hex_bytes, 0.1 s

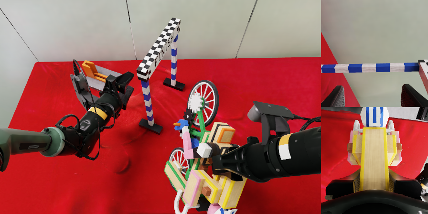R 109 433 127, -49 86 12, -87 -47 -14, 31. L -110 511 397, 51 13 85, 13 -99 7, 51. Camera 693, -3 85 52, 100 4 0

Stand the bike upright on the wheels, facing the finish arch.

7DC81A7EC7D781D8EEFFF8008008008008008007B2
